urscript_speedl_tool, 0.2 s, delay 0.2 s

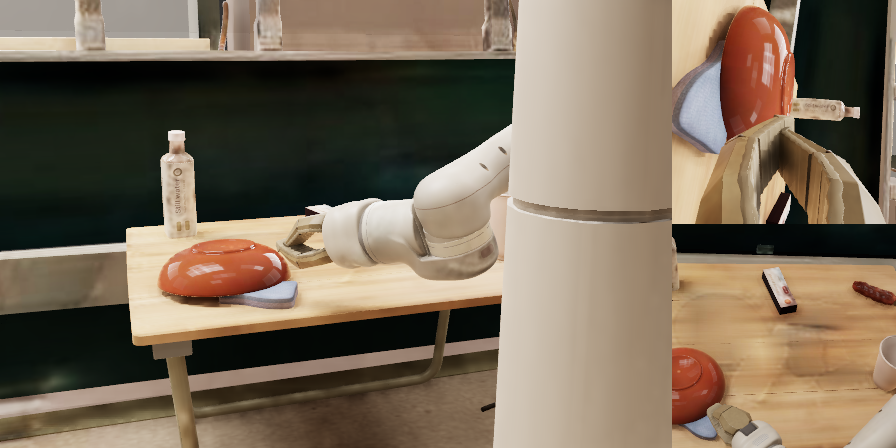R -68 257 939, -76 24 60, -19 -97 15, 32. Camera 345, 0 24 97, 100 0 0

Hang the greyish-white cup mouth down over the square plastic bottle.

speedl(in_tool([0.000, 0.000, 0.000, 0.00, 0.00, 0.00]), a=5)
rq_move(198)
